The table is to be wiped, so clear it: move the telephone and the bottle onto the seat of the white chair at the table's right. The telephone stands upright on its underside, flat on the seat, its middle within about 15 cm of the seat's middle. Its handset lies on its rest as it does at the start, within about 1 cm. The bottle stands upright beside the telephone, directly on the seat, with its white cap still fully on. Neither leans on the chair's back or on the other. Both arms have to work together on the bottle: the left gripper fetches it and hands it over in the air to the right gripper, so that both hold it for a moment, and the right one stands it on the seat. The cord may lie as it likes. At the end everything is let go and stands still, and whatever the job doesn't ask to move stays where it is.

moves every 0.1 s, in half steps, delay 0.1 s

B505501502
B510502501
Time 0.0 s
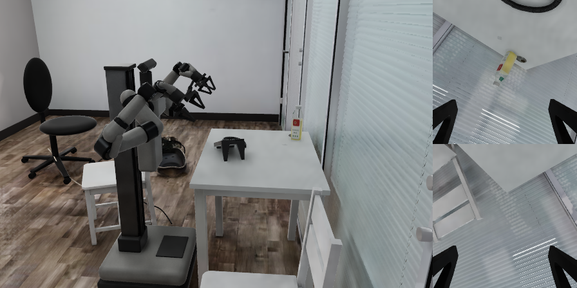C520 R483612640578562490541461582089e389641615 L496615767576564488477544587090e408641812

B515502501
B518503501
B519503501
B519504501
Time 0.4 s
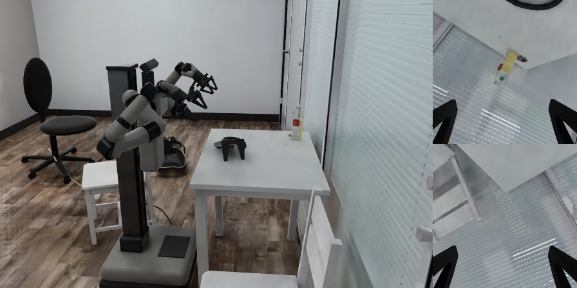C520 R487612640578562490541461582089e392641616 L500615767576564488477544587090e411641812

B519504501
B519504501
B519504502
B520504502
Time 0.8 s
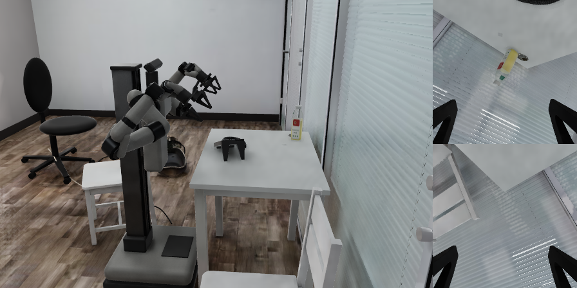C520 R492612640578562491541461582089e397641616 L505615767576564488476544587090e415641813

B520503501
B520503501
B519503501
B514503501
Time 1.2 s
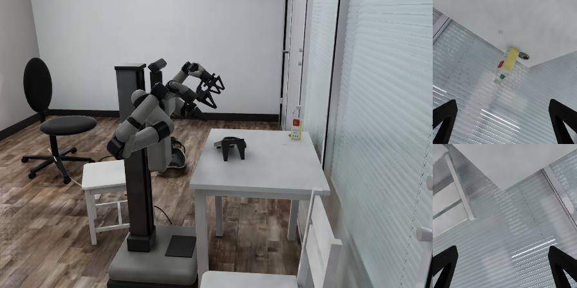C520 R497612641578562491541461582089e402641616 L510615768576564488476544587090e420641813

B509502501
B505502501
hold
hold
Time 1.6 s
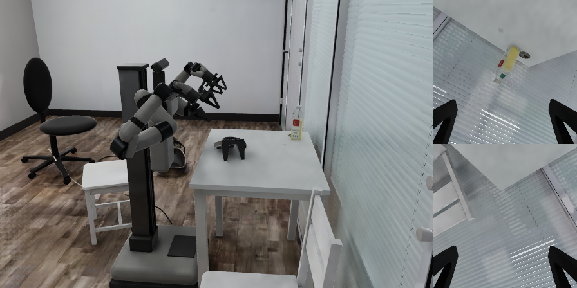C520 R499612641578562491541461582089e404641616 L512615768576564489476544587090e422641813

hold
hold
R505506508504496502481 L515508511488496499500
R509514515508490503481 L530518521478492500500
R514522523513486507490 L543528532468488501500
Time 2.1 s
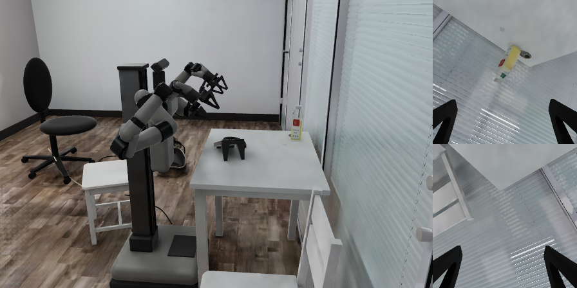C520 R500613642578562494539459582069e405641616 L515617770576563486474549583090e422643813

R515528527513484509500 L550530535464486499500e497534488
R515530531513482509500e514504495 L552532537462484500500e501536488
R515528531515480509500e513504493 L550524535462484498500
R515522533515480505500 L550522535462486498500
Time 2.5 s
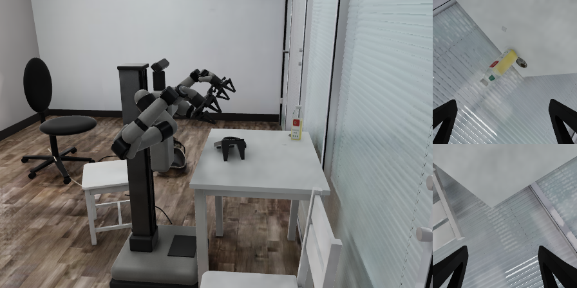C520 R504620647573567509533453582069e406641615 L525623777577559477466569565089e421648811

R515520531515482505500 L554530537462486500500
R515528531513482509500 L554528543462484498500
R515526529513482507500 L552530539462484500500e510520495
R517528527515482507500 L552532541462484500500e514522495
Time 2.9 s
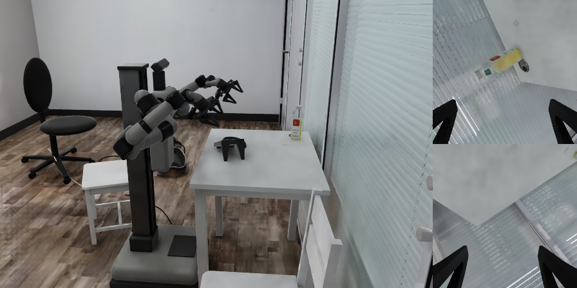C520 R507624654569568526524445580069e408640613 L536631784579553469460583540089e421650811

R516528525515484507500 L554522541462484498500
R517528527513484509500 L554518543461484496500
R517526527513482509500 L554522541462484498500
R517528527513482507500 L554526539464484499500
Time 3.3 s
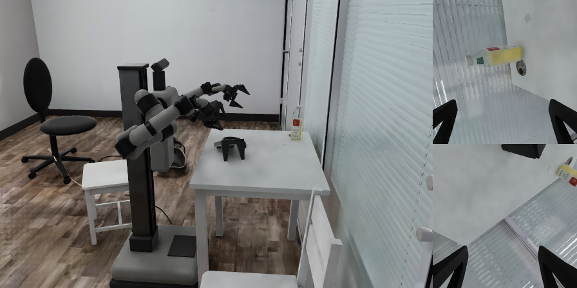C520 R510629659561568541518438576069e411638611 L547637792583543465458590510089e424653811

R514528525513482507500 L554522539464486497500
R515528527513482507500 L553520531464486499500e532506503
R516526525513484507500 L553516527464484503500e534504503
R515528527513482509500 L551502511464484505500
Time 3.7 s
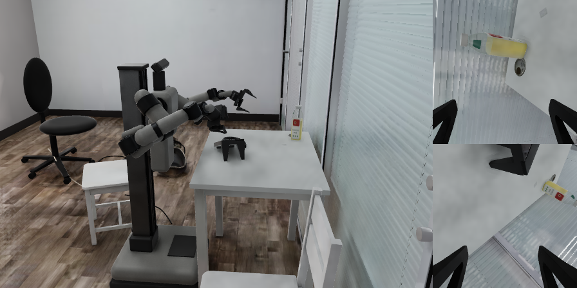C520 R513634665553566554512431572069e416634609 L557643797586536463456588483089e430653812

R515528527513482509500 L551498503465482509500
R515528527513482507500 L549496487467482513500
R515526527513482507500 L548492479469484515500
R515526527513484509500 L548488471469486515500
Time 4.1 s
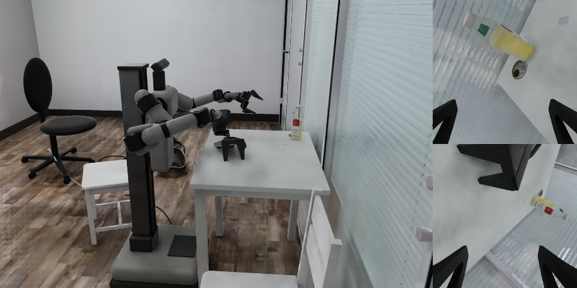C520 R516639670542562567508425565069e422630607 L567645798587536466452575455089e438651813

R515528527513484507500 L550488475469484515500
R515528527513482507500 L548486477471484513500
R514526525513482507500 L546486480471484513500
R512528525511482509500 L546486482469484513500
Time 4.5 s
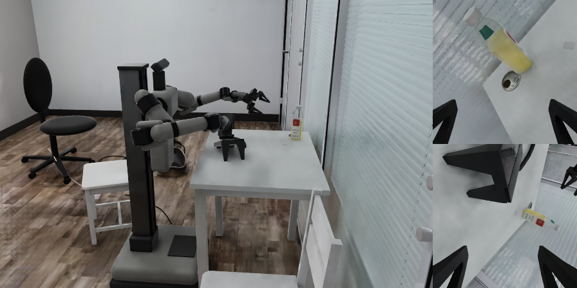C520 R520644675531556577504418558069e431623605 L576645792586539467449556435089e448646815

R511530527511482509500 L547488486469482515500
R511532527511482509500 L549484485469482515500e560472492
R511532527513482509500e567440510 L551484483469482515500
R510532525513482509500e570440515 L549484485469482513500
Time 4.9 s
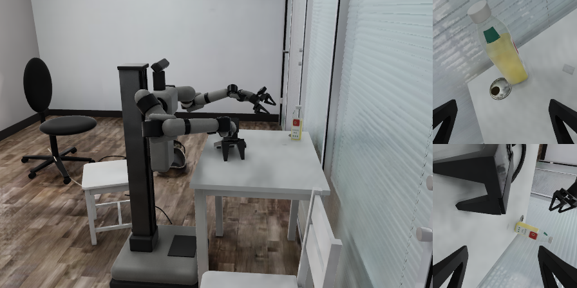C520 R523650680519549585503413549069e442615606 L585647789584544468452533419089e459642813

R512518525509484505500 L543482484473484511500
R514506521506488501500 L531486487479490508500
R505520514504492504500 L525490490482492506500
R501522512505492506500 L524496494485492507500
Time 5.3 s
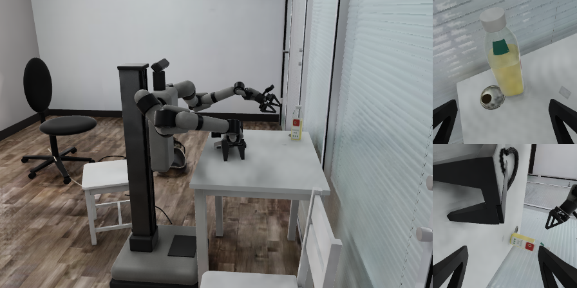C520 R525653684511544589501410544069e452609609 L592645786584544468458516411089e468641809

R503512512504492504500 L519500490487492507500
R503508510504492502500 L517494492488494505500
R501510508504492504500 L515494493490494505500
R501508506502494504500 L512500495492496505500
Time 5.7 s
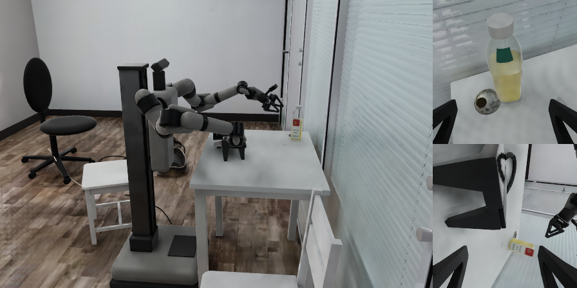C520 R526655686506541591501409541069e457609611 L595645785583545468461507408089e473641806

R499508508502494502500 L511500493492496503500
R501506508504494502500 L512500495490494505500
R501506506 L508500495494496505500
R498506502e500514500 L504496496
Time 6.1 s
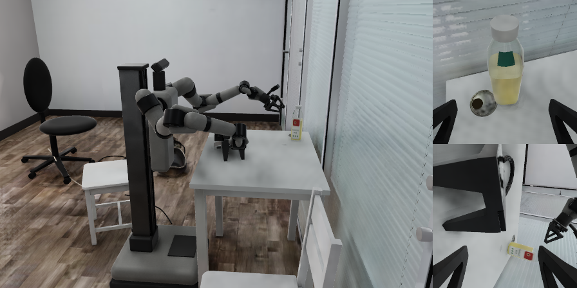C520 R527656687503539592501408539069e459610613 L597645784583546468463501407089e475641804

Re496512498 L502498500
R498504498
R498504498
hold
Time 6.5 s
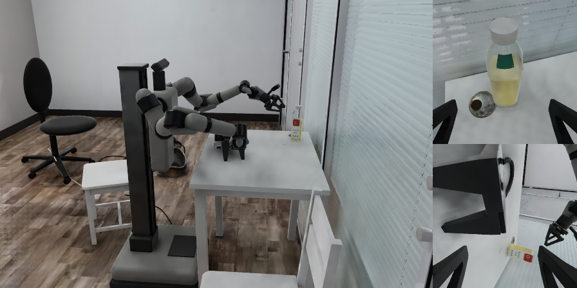C520 R526656687502539592500408539069e460611613 L597645784583546468463501407089e476641803

hold
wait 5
R490514521500486500500 L521514490
R482530544500472500500 L542528480
R476538563500470500500 L556532473
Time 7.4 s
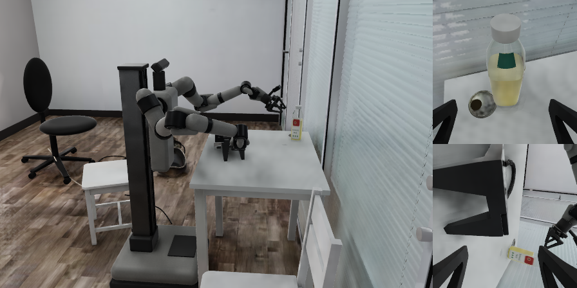C520 R526658690495540591497408540069e462613615 L601649783582548469464501407089e479641801

R476540563500476502500 L559524470
R479542558500478500500 L559520470497502494500
R484538560502486500500 L559530466498504496500
R486536560 L559538468
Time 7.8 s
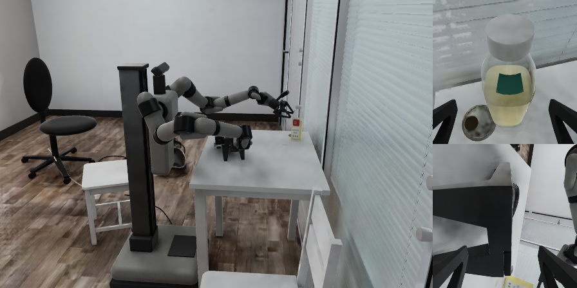C520 R522665701482542589491409541069e469618620 L613655779583547470466501406089e487641794

R490522545 L542522474
R492510523502500502460 L520496480498504496460
R501504506502502502460 L507486487498504496460
R502502502502502500460 L502490498500502496460
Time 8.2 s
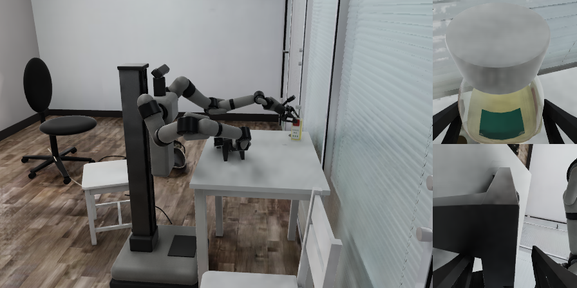C520 R520667707481540590491409539036e471620622 L618658775583547469465500406061e492640788

R502502502502502500464 L500498500500502498460
R502500504500500500475 L500500500500502498460
R502500504500500500476 L502498500500502498460
R502500502502502500476
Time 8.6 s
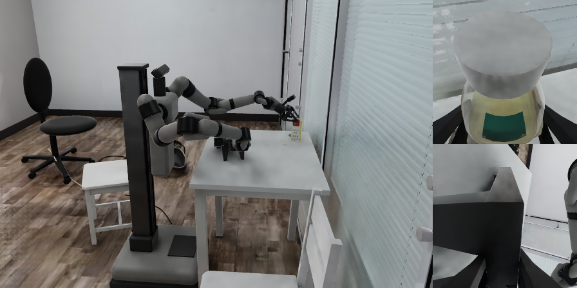C520 R520668707481540590492408539025e471619621 L618658775583546468464500407060e492640788

R500472498 L496474496
R499442494500504498490 L491448495500504500490
R500410474502510498490 L477420488500510498490
R500384458506516497490 L468394481499514494490
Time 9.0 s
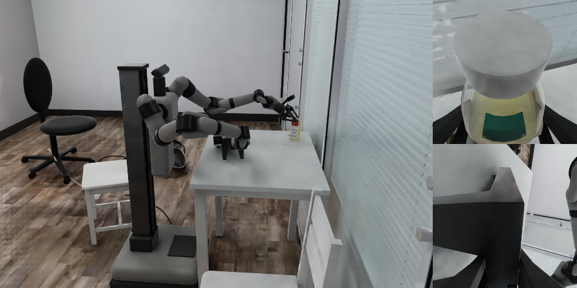C520 R519662705484542589494409542025e468616619 L615655774580549466461499408060e492639790

R501412464506514497490 L474408484499512492490
R500444480504508498490 L486446495500506496490
R495472494 L494478501
R496482500e494506497 L498484498
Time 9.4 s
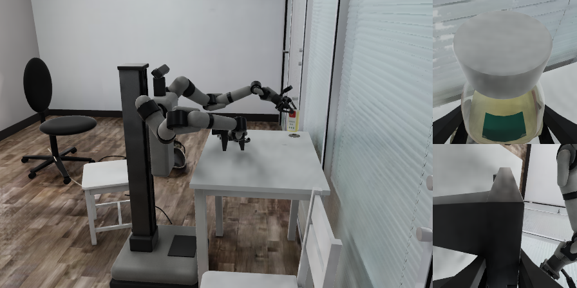C520 R520652700492542590497409542025e462612615 L612645772579548462456499410060e490636793

R498482502e496508496 L502480498
R500480502506500499490 L502480498
R498480500 L502480498
R498480502 L502480498
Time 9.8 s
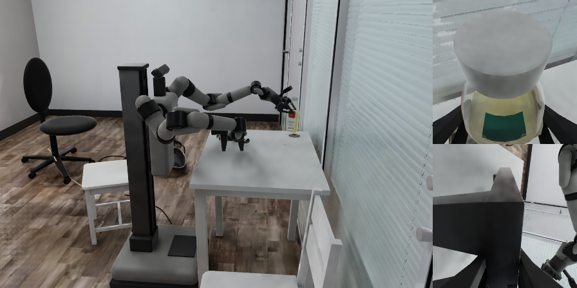C520 R520652699492542591497409542025e461612615 L611645772579548461456499410060e490636794

R498484502 L502482498
R500490502 L502486498
R502494500 L502492500
R500496500 L500496500
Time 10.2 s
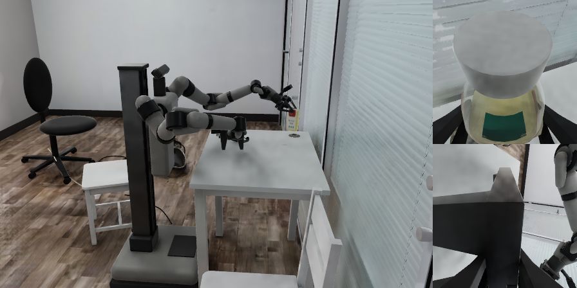C520 R520650700492541591497409540025e461612615 L612643772579547461456500410060e490636794

hold
hold
hold
hold
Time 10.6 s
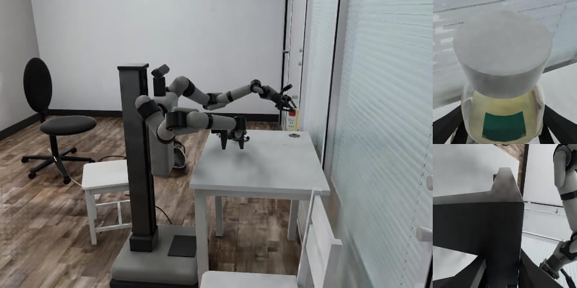C520 R520650700492540591497408540025e460612614 L612642772579547461456500410060e490636794

hold
R498502480500506500490 L493502487500504500490
R494504460500514500490 L485502473500508500490
R496508436498522500490 L476506458500514500490
R495512426498526500490 L470514455500516502490
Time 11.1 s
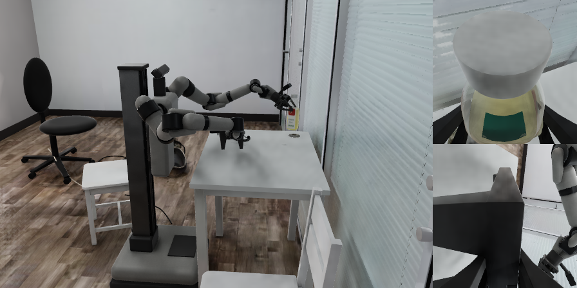C520 R518649693498540592499408540025e453616611 L609640767578545457451501413060e489637795

R497510424500528500490 L468520453500516504490
R497506426500528500490 L470518455502514504490
R495506426500528500490e420556479 L470516455502514504490
R493508426500528500490 L469514453500516504490
